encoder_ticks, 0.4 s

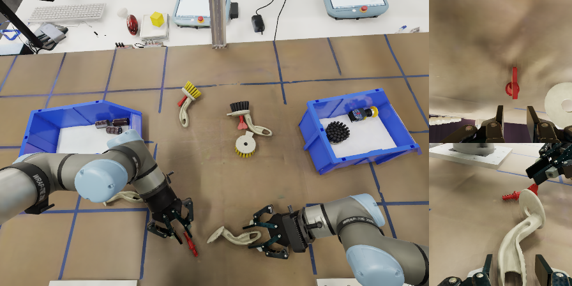R joints 76 -79 156 -130 -37 -142, 227 -73 21, -16 86 -48, 96 24 11, 48. L joints -93 -104 -125 -88 65 -22, 233 110 56, -69 -39 -61, 49 -87 0, 28. Camera 227 -10 687, 41 4 -91, -2 -100 -6
2910,1150,3828,566,1625,436,48,986,866,621,1048,2788,1799,28

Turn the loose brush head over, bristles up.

2856,1047,3805,742,1589,367,88,1003,883,665,980,2799,1814,68
